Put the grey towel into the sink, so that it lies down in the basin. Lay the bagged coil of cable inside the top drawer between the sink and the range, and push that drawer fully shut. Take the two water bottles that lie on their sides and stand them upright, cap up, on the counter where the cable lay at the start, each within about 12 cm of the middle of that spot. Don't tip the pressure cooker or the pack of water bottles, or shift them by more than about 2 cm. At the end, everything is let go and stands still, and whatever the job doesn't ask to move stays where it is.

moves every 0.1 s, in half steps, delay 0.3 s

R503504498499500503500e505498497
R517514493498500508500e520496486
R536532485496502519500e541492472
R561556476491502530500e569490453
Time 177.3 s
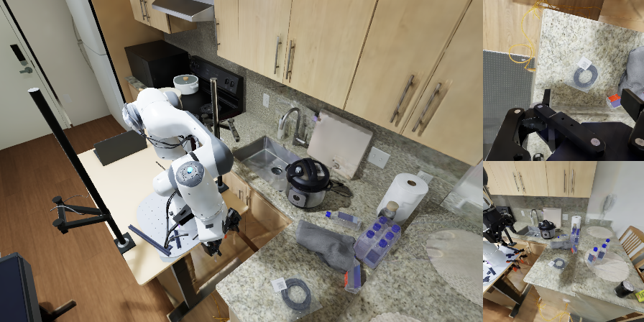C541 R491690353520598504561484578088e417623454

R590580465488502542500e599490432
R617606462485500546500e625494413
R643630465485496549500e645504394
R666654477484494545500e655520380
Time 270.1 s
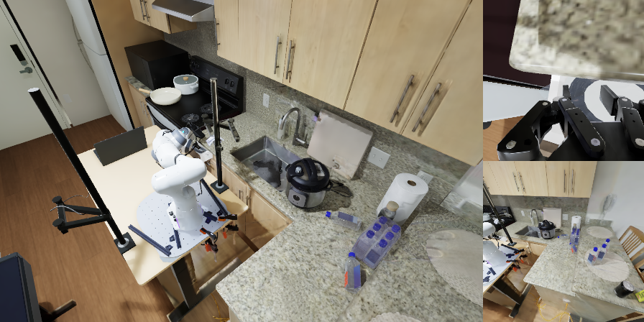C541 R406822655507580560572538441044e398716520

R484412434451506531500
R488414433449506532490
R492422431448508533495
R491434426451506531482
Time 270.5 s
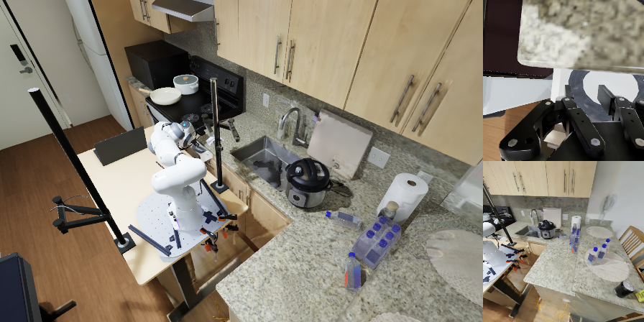C541 R404814651500587549568536436037e397704521

R487444427457506529487
R481454433464504525489
R477462438471502522483e504456492
R475468445476502519485e497464492
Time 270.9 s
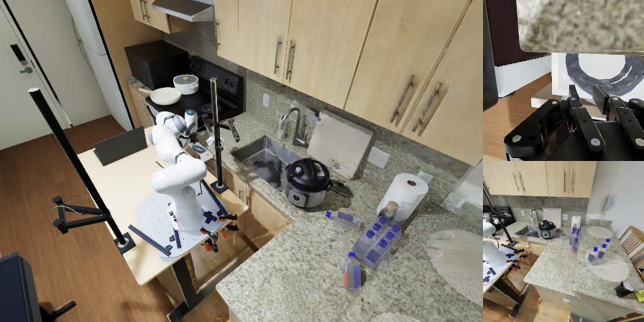C541 R402806646488595530563531428027e401693522

R476470454480502516488
R479468461484502516500
R481466465486502515500
R481464469486502515500
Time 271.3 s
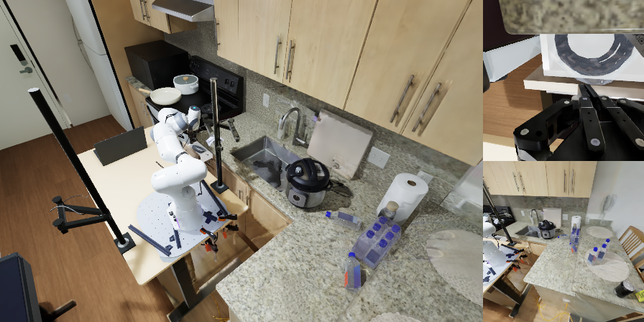C541 R400802638478596515560525424002e404689523

R484464470487502516500
R486466476490504514500
R488468482493504512500e493480493
R485470486495504511500e490482492
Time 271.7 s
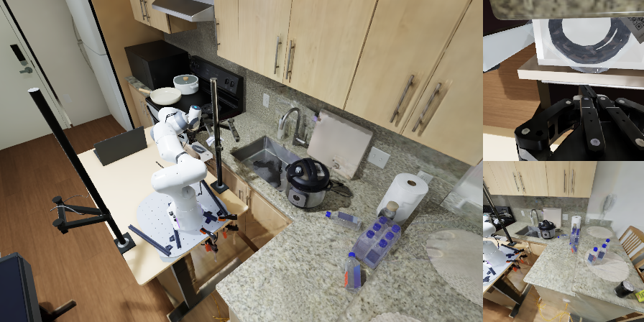C541 R399802635474596508559523423000e405688523

R485472486496502508500
R488476486496500505500
R487478487
R490480490
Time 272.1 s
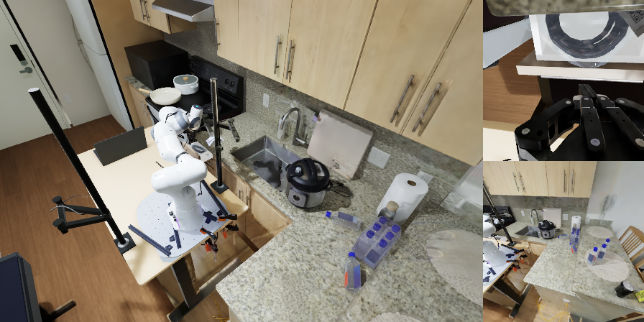C541 R398800633471595506557523421000e405688523

R494484492
R499490491
R503496491
R504500492
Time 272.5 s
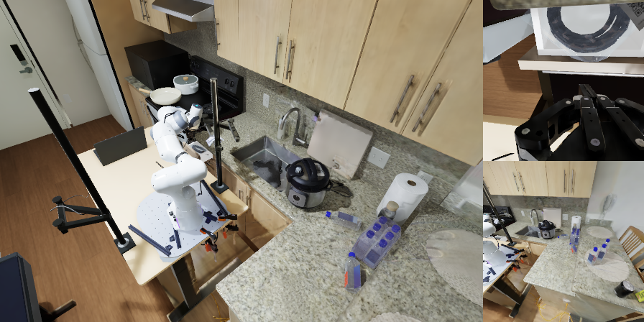C541 R397799633470595505557523421000e404687522

R503502493
R501502497
hold
hold
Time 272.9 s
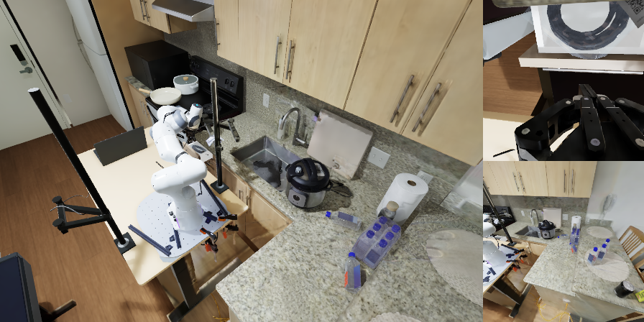C541 R397797632469595505557523421000e404686522

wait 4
R506510508511502488500
R510520515521502474500
R514530520530500463500
R512534518533500456500
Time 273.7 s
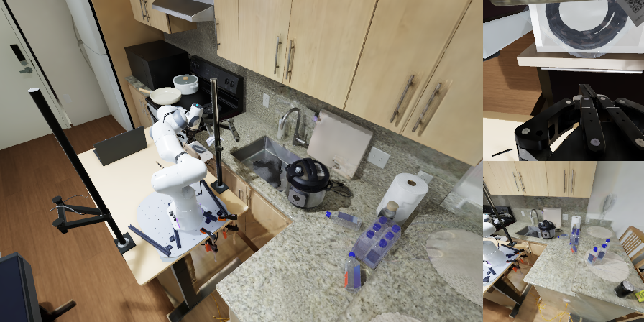C541 R397798632469595505557523421000e403686521

R517536518533500453500
R523538520534500450500
R531540525533502449500
R534542528534502448500
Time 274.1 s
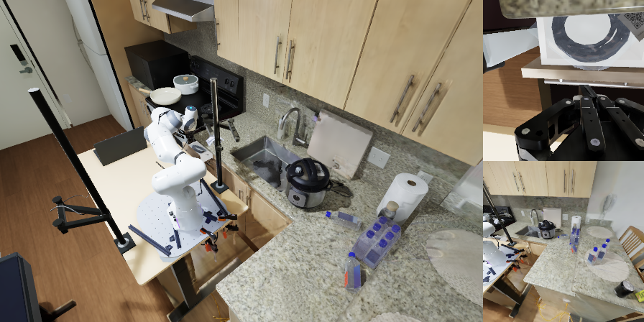C541 R397801635483597518560525424000e396686518

R532548529527502458500
R527552530522502468500
R526550531513502479500
R524544532508502487500
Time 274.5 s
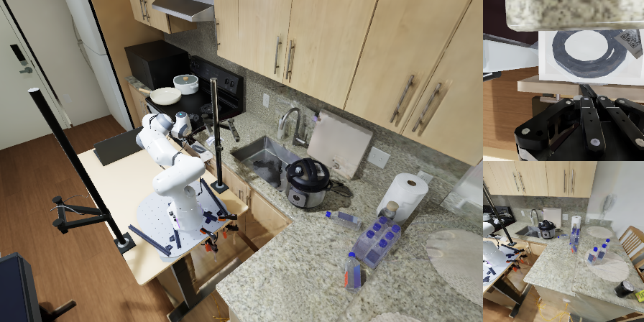C541 R400805636503594533565523428000e386690514

R519534535506502491500
R513528537505502497500
R510528537
R510530537502502499500
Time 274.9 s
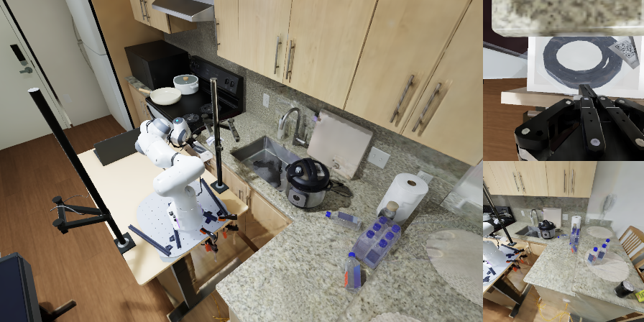C541 R403811636511592537567520429000e383696513

R506534534
R504540531499502503500
R499546527493502507500e547540531
R495550525489500512500
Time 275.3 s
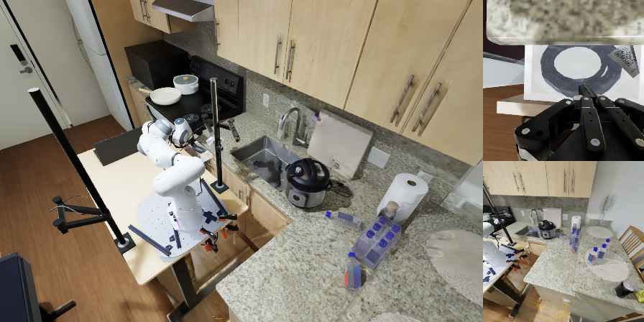C541 R406813638512592537567520429000e385699514

R495554521485500517500
R491562518485502520500
R485570513484500523500
R480578509482498524500
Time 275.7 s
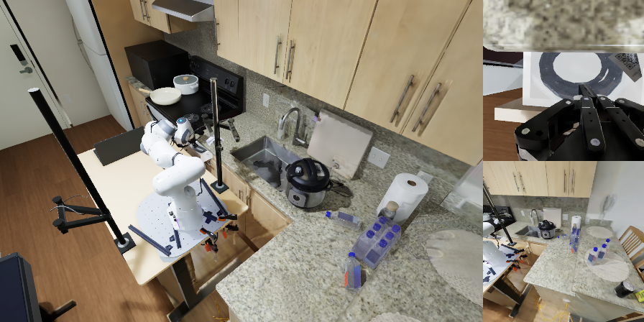C541 R408814640510593535567520428000e389700516

R478584507485498520500
R477590506485498517500
R475574505490496514500
R473560504492496510500
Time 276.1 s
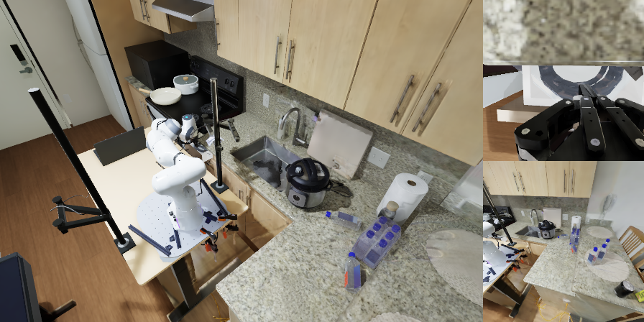C541 R410814642504595529564521426001e395700520

R470530501494496509500
R466502499496496508500
R457470486488496515500
R449438474484496523500
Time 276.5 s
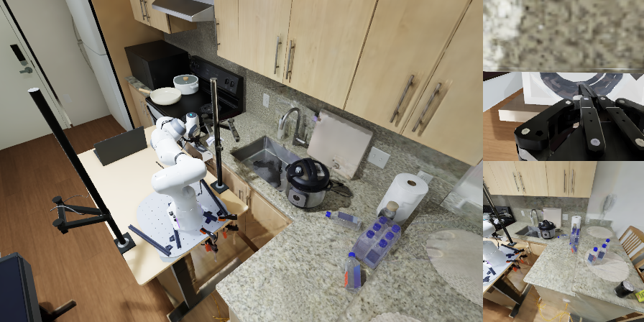C541 R410814643496597524562521424001e400700522

R447406461476498533500
R452388448472498541500
R467412455478500535500
R481446469485500525500
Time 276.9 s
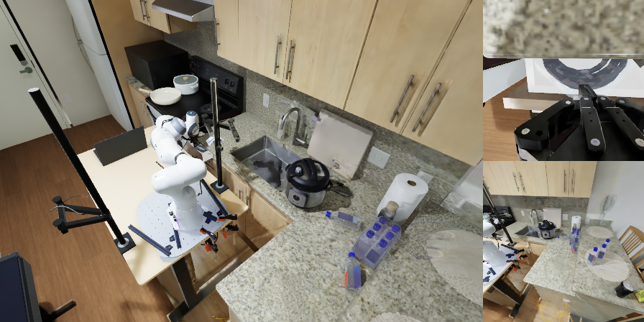C541 R406811641491598519562520424001e401697522

R489480481493500514500
R491506487496498508500
R493514490
R494512495
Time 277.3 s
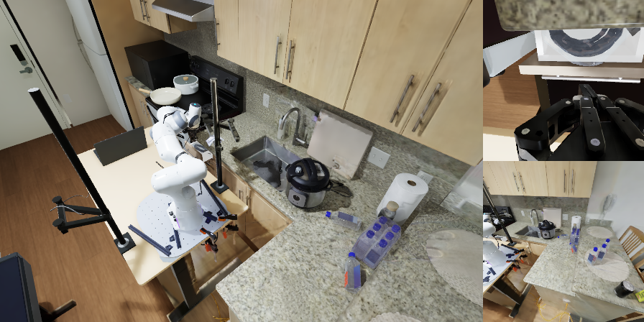C541 R402798636478597510559521422001e404687522

R500506500
R502500503
R503498505
R502498506
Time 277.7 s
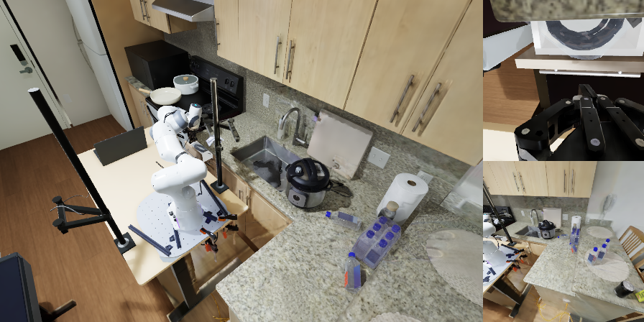C541 R400799634475596508559522422001e404686522

R498498504
R496498505
R496498505
R498498504
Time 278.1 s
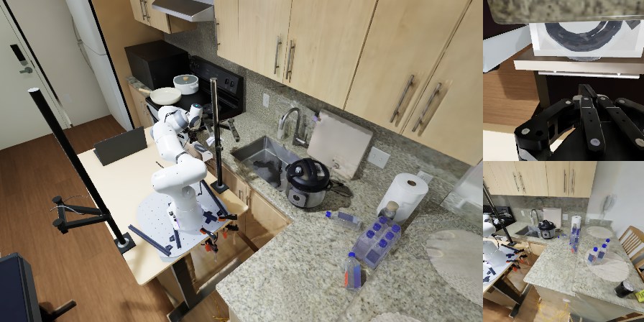C541 R401799634474596508559522422001e405686522

hold
hold
hold
hold
hold
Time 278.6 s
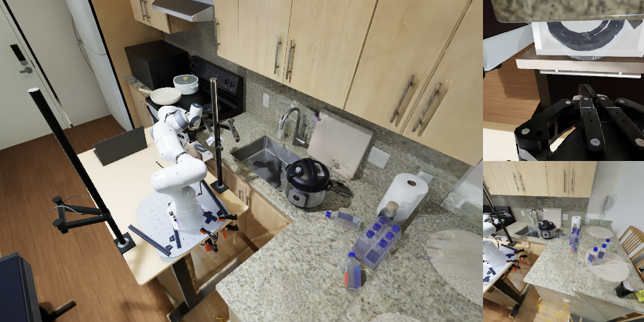C541 R400798635474596508559522422001e405686522

hold
R525516495503502491500
R553530488506504484500
R560534488506504481500
R578544483510504476500
R586548478511504470500
R575540478511504473500
R559544479509502474500
R545548484510502479500
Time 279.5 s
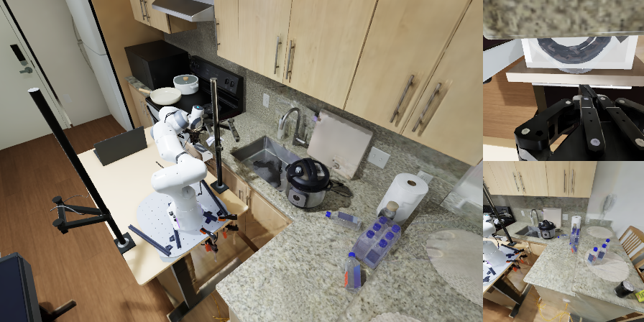C541 R408803634479597511558521421001e405687522

R534550489509500482500
R526554492510500483500
R513542491508500487500
R504526488505500489500
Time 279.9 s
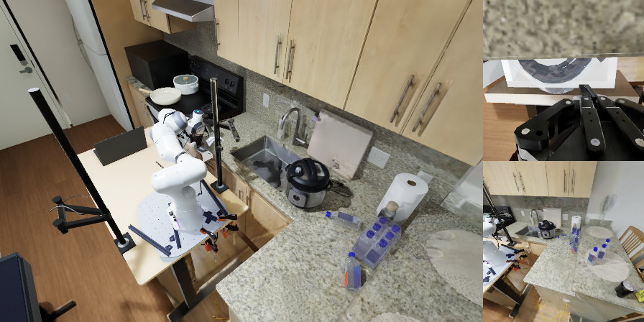C541 R414808632486598513558519421001e403688522

R495512486504500492500
R491502487504500495500
R488498482
R483498475502500496500
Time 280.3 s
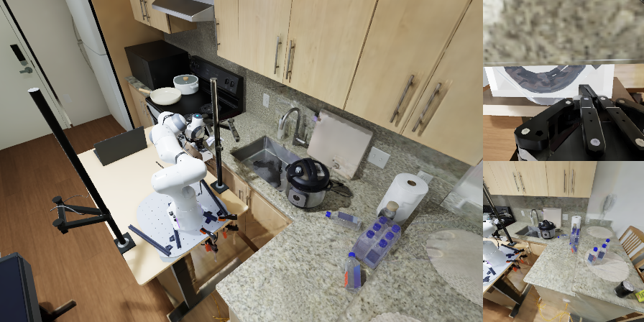C541 R416815631490598515559518421001e402692522

R474498465499500498500
R464496454498500501500
R454496447497500502500
R451494442495500503500
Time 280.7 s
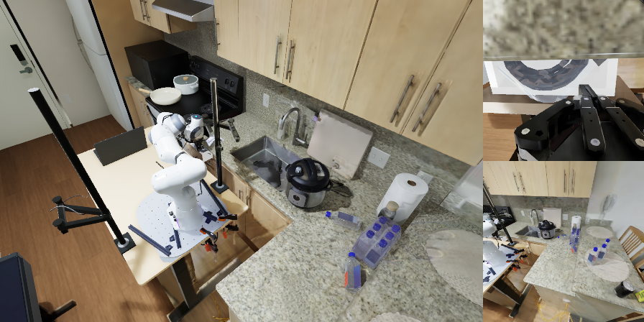C541 R414816630490598515559518422001e400692522

R447494439496500505500
R448492438495500506500
R448492438495500506500
R450490437496500505500
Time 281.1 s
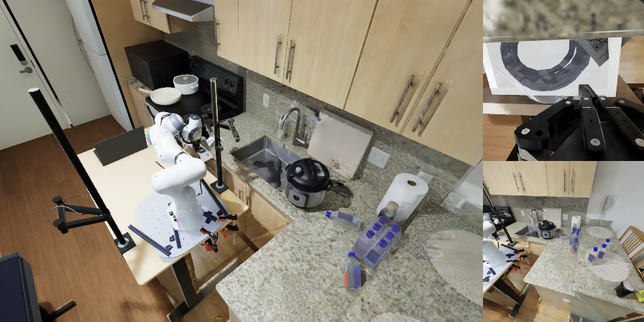C541 R410817627489598514559517421001e398690520

R465486452
R481480465
R507472488502500499500
R527466508504502495500
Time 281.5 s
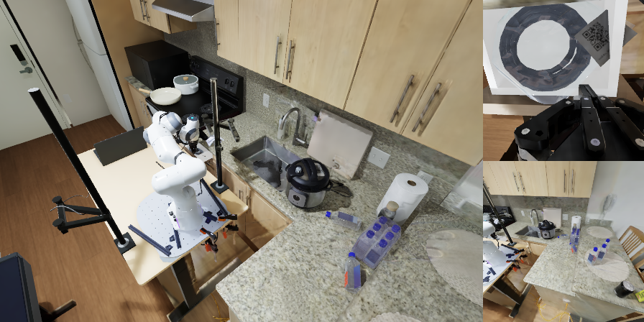C541 R405817623487598512559517421001e396688519

R521440531502500496500
R512416550501498497500
R490392567497494502500
R477378576495494503500
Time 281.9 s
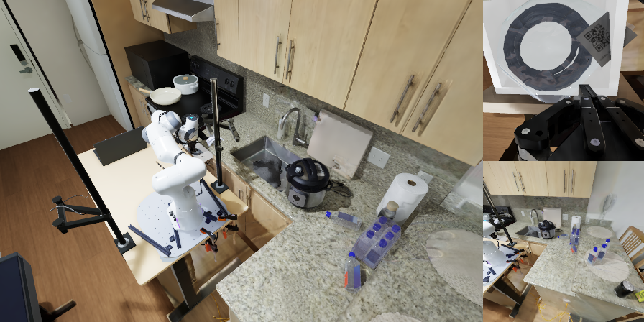C541 R403815622486598512559518421001e396686518

R483410557
R495448532
R505484511497502495500
R511504498495504493500
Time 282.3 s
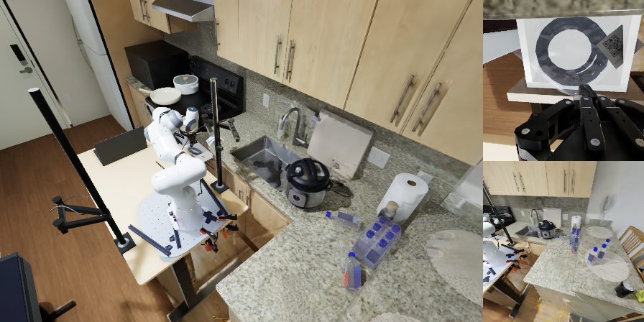C541 R401801632483598511561520423001e399684519

R509506496497504492500
R509506499497504492500
R507504500498502494500
R504504502
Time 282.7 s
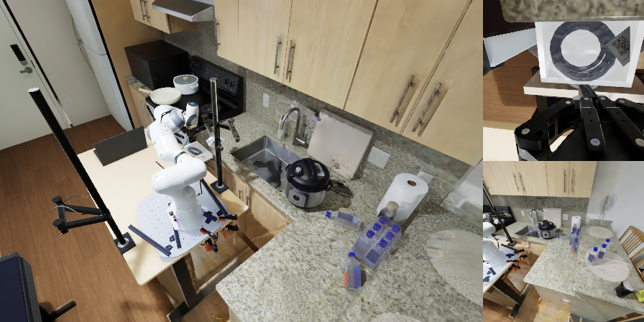C541 R400796634481598510561520423001e401684520

hold
hold
hold
hold
